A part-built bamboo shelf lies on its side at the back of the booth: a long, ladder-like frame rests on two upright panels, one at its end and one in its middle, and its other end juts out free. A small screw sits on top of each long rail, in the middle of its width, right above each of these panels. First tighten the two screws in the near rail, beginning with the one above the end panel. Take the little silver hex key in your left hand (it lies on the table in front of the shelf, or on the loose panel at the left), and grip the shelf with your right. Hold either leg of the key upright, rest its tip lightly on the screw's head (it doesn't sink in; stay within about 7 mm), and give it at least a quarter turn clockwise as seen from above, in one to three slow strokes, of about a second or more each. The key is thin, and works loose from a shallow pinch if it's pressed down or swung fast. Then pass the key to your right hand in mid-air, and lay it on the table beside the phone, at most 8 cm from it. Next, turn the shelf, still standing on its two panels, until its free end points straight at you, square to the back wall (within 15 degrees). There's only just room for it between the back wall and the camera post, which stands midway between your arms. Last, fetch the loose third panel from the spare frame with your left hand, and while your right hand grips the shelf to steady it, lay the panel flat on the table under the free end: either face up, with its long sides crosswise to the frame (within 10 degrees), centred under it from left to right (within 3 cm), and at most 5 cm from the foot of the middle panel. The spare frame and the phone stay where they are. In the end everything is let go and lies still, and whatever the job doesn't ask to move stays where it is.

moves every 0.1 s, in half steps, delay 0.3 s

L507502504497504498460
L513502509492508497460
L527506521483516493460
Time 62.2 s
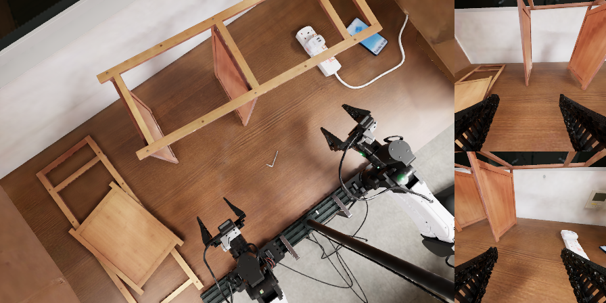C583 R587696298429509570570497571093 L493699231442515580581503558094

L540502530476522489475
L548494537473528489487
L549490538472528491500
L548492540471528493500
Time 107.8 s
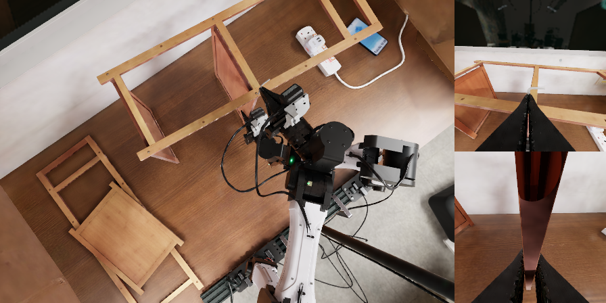C583 R521710307452526584586497550010 L524642301443512581582498558003

L516522516492548504498
L517520514492548504498
L517520514492548504498
L518520512492548504498
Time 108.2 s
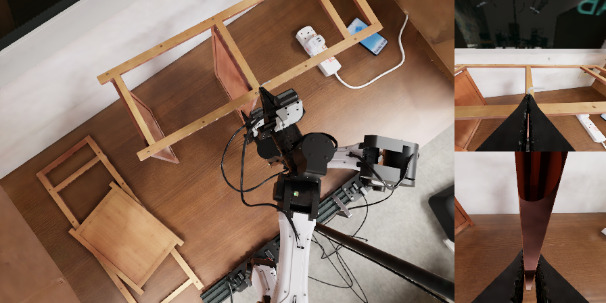C583 R521710307452526584586497550010 L524642301459512591591497541003

L519520511494548506498
L519520508495548504498
L520520506495548504498
L520518506495548504498
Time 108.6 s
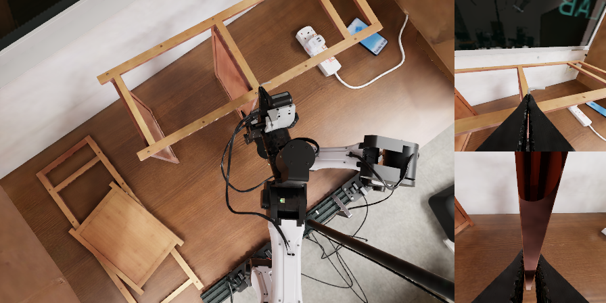C583 R521710307452526584586497550010 L524642302477512597597498523003

L518516505495548504498
L519516503495548504498
L518512502495548504498
L517510504496548502498
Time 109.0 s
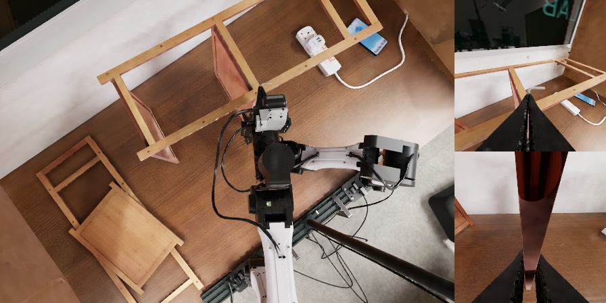C583 R521710307452526584586497550010 L524642302496512599600498504003

L516508506498548503498
L515506510498548503498
L513506509498548503498
L512504508498548503498
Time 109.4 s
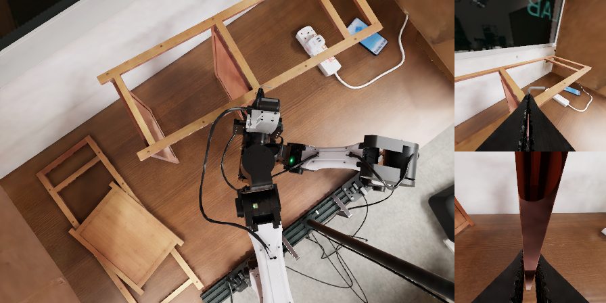C583 R521710307452526584586497550010 L524642301515512598599498486003

L510504507501548503498
L508504506501548503498
L508504503502548504498
L506502502502546504498
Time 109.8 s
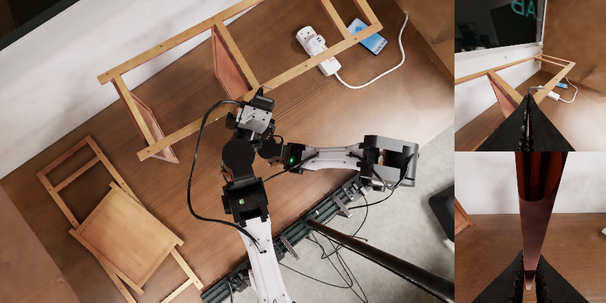C583 R521710307452526584586497550010 L524642301533513594594498467003

L505502503505546503498
L503502502505546503498
L499504502505544503498
L497502501505542503498
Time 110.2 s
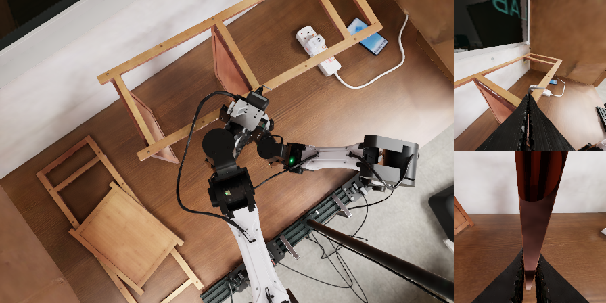C583 R521710307452526584586497550010 L525642301550513585586498449003

L497500501507540504498
L496500502508538503498
L492502504508532503498
L489504505506528502498
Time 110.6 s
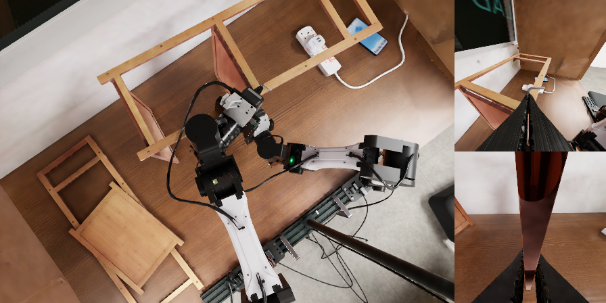C583 R521710307452526584586497550010 L525642302565514575576498435003

L489506505504522501498
L489506505506518499498
L488506504504514498498
L487508506501510498498
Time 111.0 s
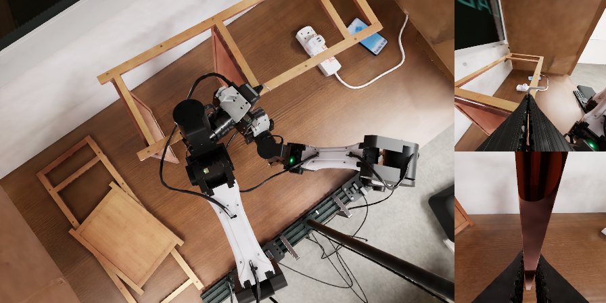C583 R521710307452526584586497550010 L525642302574514566567498426003

L487500506499508497498
L487492506501506498498
L487494506501506498498
L487500506502506497498
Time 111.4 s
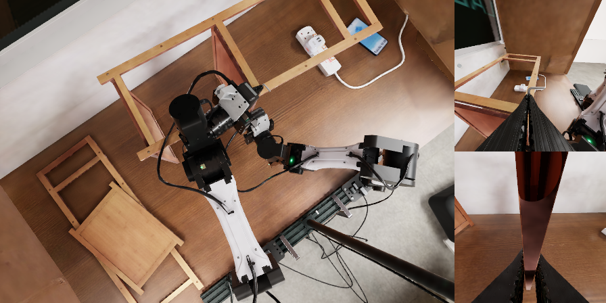C583 R521710307452526584586497550010 L525642302577514563564498423003

L486508507502506497498
L486512507
L486514507
L486514507
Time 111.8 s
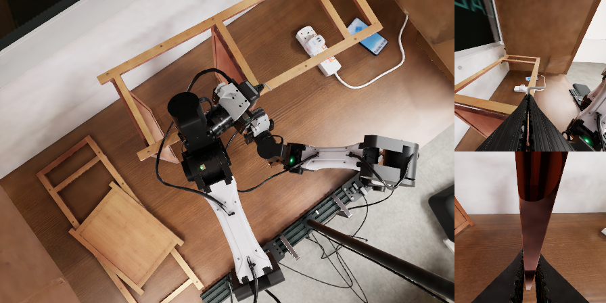C583 R521710307452526584586497550010 L525639301577514563563499423003

L488510507
L493502503
L498494499
L501494498
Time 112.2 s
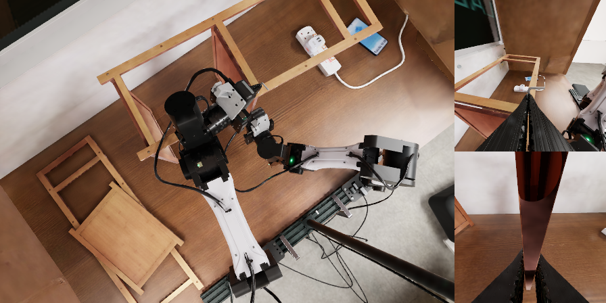C583 R521710307452526584586497550010 L524641302578514562562497422003

hold
hold
hold
R500500500500500500537 L500496500
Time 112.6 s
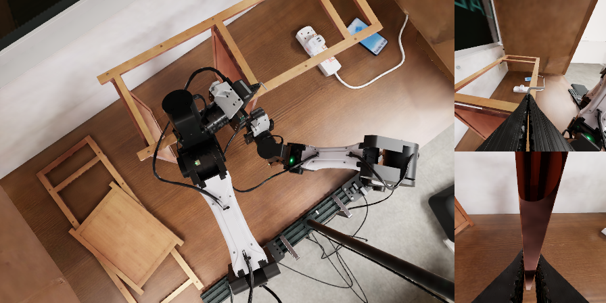C583 R521710307452526584586497550010 L523641302579513560561497421003

R500500500502500501537 L500490500498498499498
R496496499498500511523 L504472491497498498498
R492496497491500521500 L508460481494496494498
R494498491488500521500 L520462456496496492498
R494498487488500521500 L531464432495496489498
